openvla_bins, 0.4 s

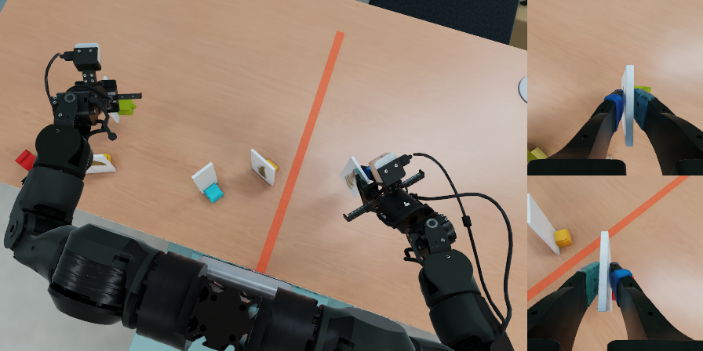R 182 -5 915, -44 -53 72, 86 -47 18, 5. L -319 -171 980, -7 -32 95, 100 -5 5, 5. Camera 1050, 0 -27 -96

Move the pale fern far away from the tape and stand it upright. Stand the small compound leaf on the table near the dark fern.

213 149 130 127 146 196 0 214 119 139 128 133 145 0
